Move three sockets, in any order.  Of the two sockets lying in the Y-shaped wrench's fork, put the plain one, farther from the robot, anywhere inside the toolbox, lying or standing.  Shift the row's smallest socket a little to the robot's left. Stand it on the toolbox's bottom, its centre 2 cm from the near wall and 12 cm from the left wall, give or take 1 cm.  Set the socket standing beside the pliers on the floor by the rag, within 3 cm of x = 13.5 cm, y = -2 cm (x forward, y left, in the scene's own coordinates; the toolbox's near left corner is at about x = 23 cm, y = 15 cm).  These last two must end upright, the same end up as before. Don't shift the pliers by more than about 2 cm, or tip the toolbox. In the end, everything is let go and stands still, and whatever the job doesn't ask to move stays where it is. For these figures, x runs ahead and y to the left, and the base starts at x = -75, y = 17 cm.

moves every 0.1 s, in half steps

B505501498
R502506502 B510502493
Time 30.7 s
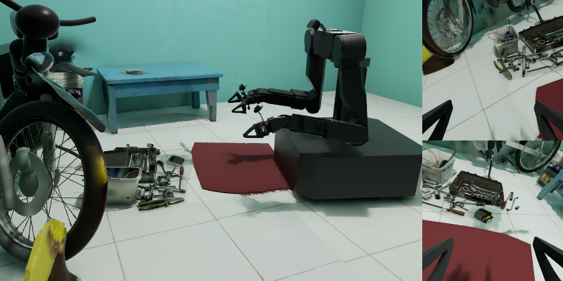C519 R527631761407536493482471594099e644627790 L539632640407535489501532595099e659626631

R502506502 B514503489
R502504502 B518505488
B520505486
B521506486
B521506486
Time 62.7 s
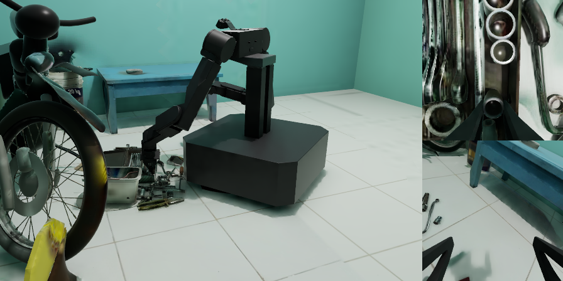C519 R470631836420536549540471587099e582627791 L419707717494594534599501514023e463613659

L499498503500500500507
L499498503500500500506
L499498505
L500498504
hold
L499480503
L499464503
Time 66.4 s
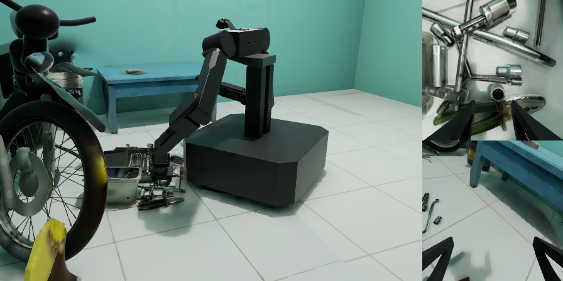C519 R470631836420536549540471587099e582627791 L446697645495594532599501512044e486588610

L512530512
L510528513
L511526514
L512520512
L511516514
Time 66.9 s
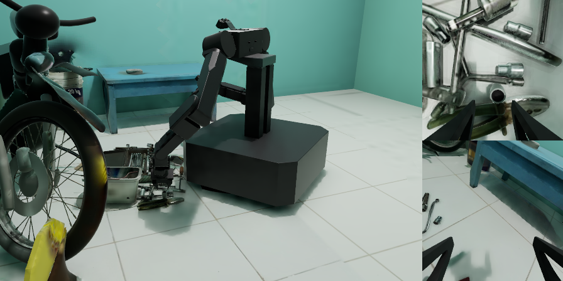C519 R470631836420536549540471587099e582627791 L446700644495595532599501513044e485590612

L509514515
L510512517
L512512516
L512512516
L510510513
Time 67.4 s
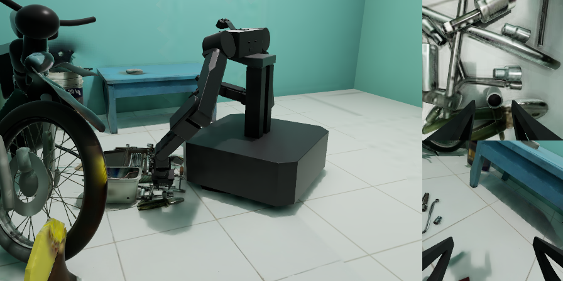C519 R470631836420536549540471587099e582627791 L447701646495594533599500513044e486591613

L503504505
hold
hold
L499512498500502500500
L499522498
L501520497
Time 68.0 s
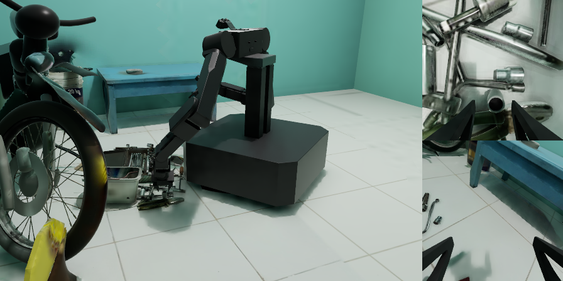C519 R470631836420536549540471587099e582627791 L447704646495594533599501512044e485593614

L504518500
L505516497
L501516502
L504516502
L503516501
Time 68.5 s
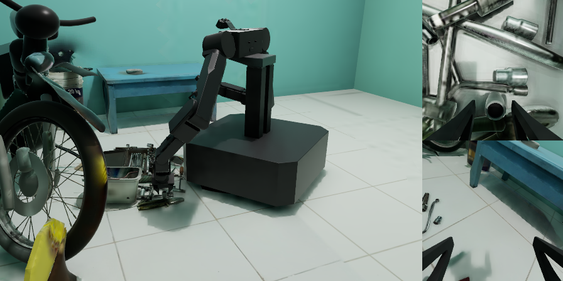C519 R470631836420536549540471587099e582627791 L447707646495594533599501512044e484595616

L504516500
L503512501502500499460
L503506501502500499460
L502502499500500500470
L502502499500500500478
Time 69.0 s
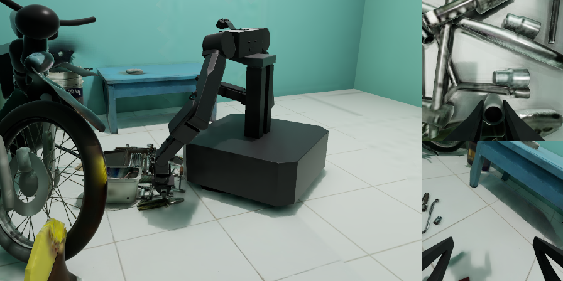C519 R470631836420536549540471587099e582627791 L447709646495594534599500512023e483596618

L503502498500500500478
L503502498499498498478
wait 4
L502492496
L502482492
L500462493
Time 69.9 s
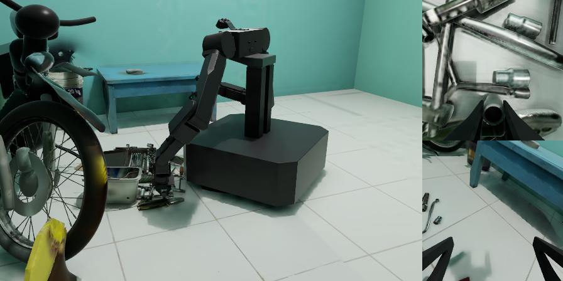C519 R470631836420536549540471587099e582627791 L448708646496594534599499514023e484595617

L500444493
L488416503500506504490
L478400518501508506490
L479422552504514507490
L486456574503518505490
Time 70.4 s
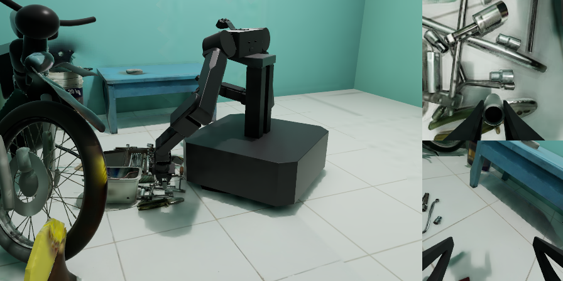C519 R470631836420536549540471587099e582627791 L449695649497595531599499511023e487588610

L489476588505518504490
L486482599508516505490
L493486606508516502490
L499490600507518500490
L496490595506518503490
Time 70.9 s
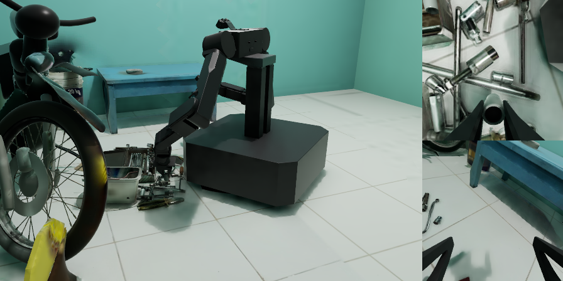C519 R470631836420536549540471587099e582627791 L448694667501595532600499499023e484594615

L492490596505516504490
L496488595506516503490
L497488597506516503490
L497488593504516502490
L493488595505516501490
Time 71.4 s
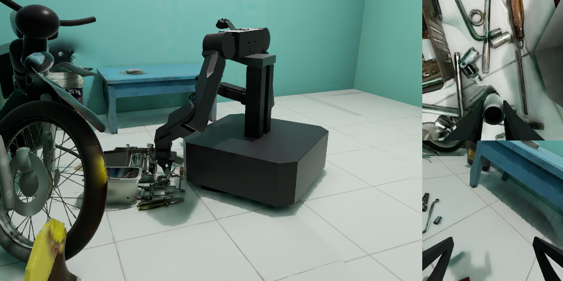C519 R470631836420536549540471587099e582627791 L447694686505595532599499489023e481602624

L494488596506516503490
L494490592505516504490
L498490587504516502490
L496490588504514502490
L493492586504514502490
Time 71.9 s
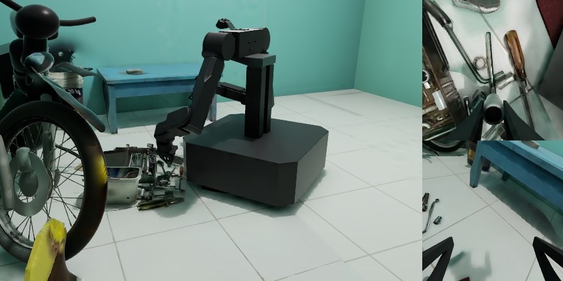C519 R470631836420536549540471587099e582627791 L447693707508594533597500477023e476609636

L495496582503514501490
L495498577500512500490
L496498576500512500490
L496498579503514501490
L495504577503514501490
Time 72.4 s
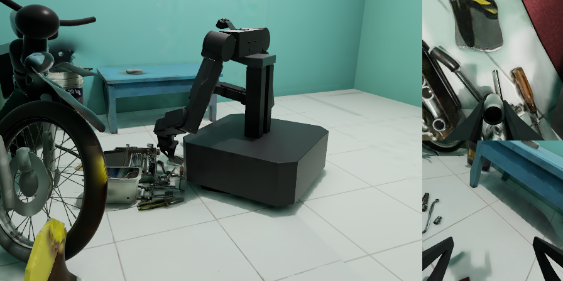C519 R470631836420536549540471587099e582627791 L446693726511594532594500466023e470614650

L495510575501514502490
L498512567500512500490
L499526542502506499490
L496538516
L500544496
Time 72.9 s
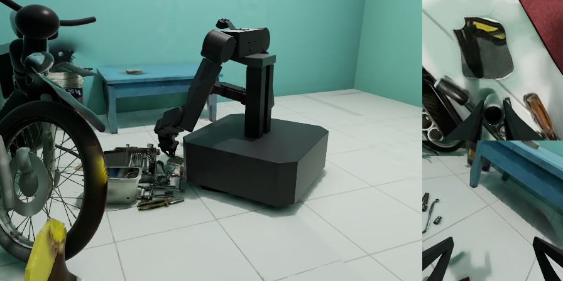C519 R470631836420536549540471587099e582627791 L446699737513594532592501460023e466616663

L500528496
L498518504
L494514506
L497516502
L498514501
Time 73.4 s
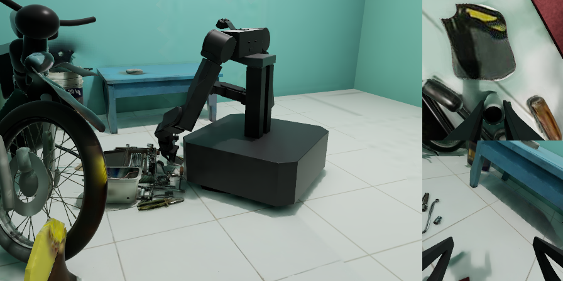C519 R470631836420536549540471587099e582627791 L447705737513594531592500460023e465616666

L497512502
L496510505
L496512505
L498510504
L497504502
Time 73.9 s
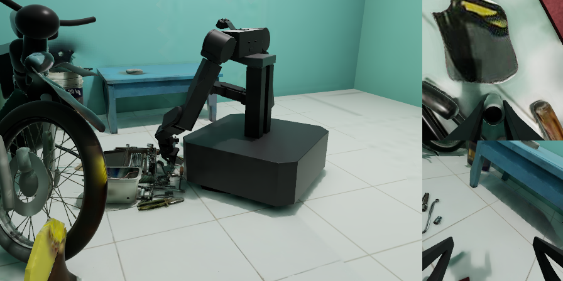C519 R470631836420536549540471587099e582627791 L447708737514594531592500460023e464617668

L497500502
L495496503
L495496503
L495496503
L495496503
L498496504
hold
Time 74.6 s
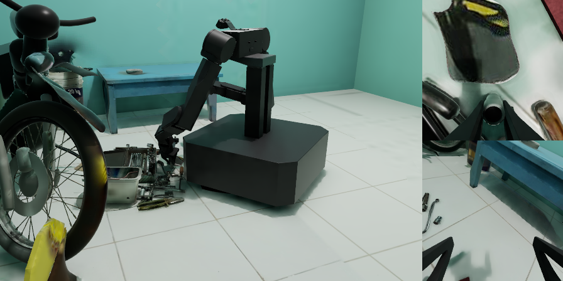C519 R470631836420536549540471587099e582627791 L446708737513594532592500460023e464616668

hold
L498498501500502500518
L498498501500502500518
L498498501500500500516
hold
hold
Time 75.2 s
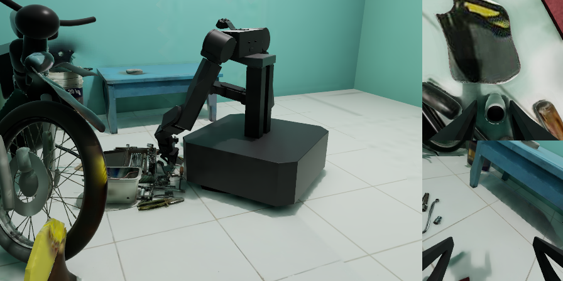C519 R470631836420536549540471587099e582627791 L446708737513594532591501460039e464616668

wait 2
L501480497
L499456498
L491420505504500502531
L490408487502498503531
L478406459502498503519
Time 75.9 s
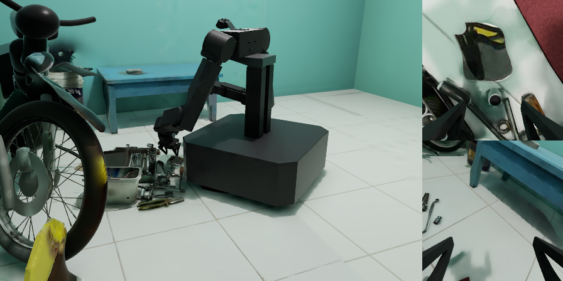C519 R470631836420536549540471587099e582627791 L446693739515594531591499459068e465616662

L470404446
L455408429
L451412422501498506500
L469450444
L484484470
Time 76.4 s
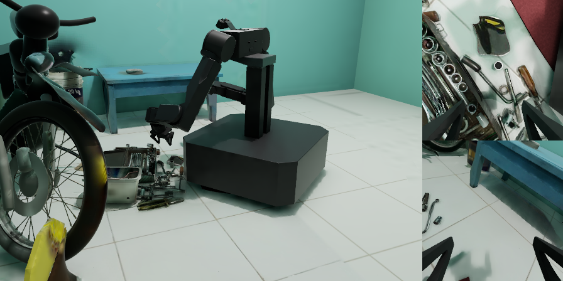C519 R470631836420536549540471587099e582627791 L439675727513594532592501460069e465610649

L502502487
L504502491
L504502491
L505502492
L503502494
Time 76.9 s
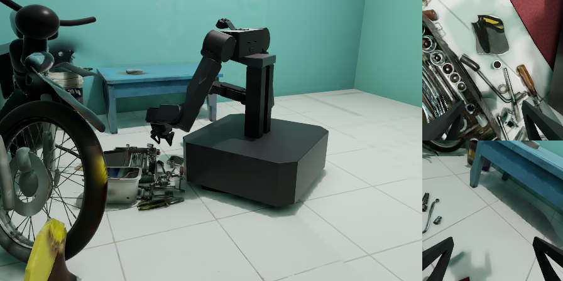C519 R470631836420536549540471587099e582627791 L439676726513594532591501460069e465610648

L500500496
hold
hold
hold
hold
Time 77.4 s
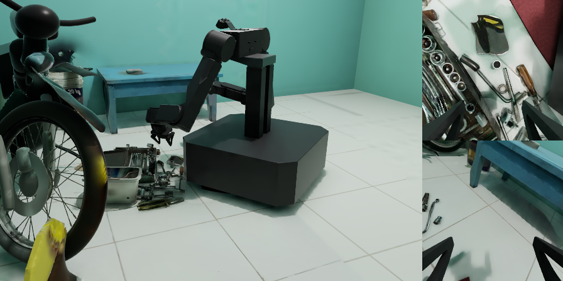C519 R470631836420536549540471587099e582627791 L439675726513594532592501460069e466610648

hold
hold
hold
hold
hold
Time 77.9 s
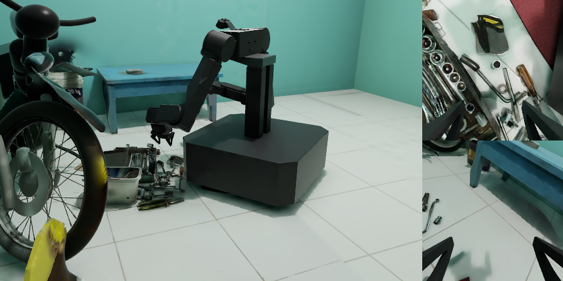C519 R470631836420536549540471587099e582627791 L439675726513594532592501460069e466610648

hold
hold
hold
hold
